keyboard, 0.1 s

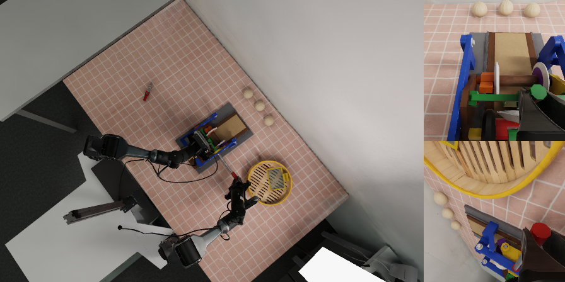R 124 1309 1, 7 76 65, -70 50 -51, 18. L -16 1283 184, 62 64 45, 59 0 -81, 15. Camera 1400, 0 99 14, 100 0 0

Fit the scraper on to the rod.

R> a5 w6 x18 L> x15
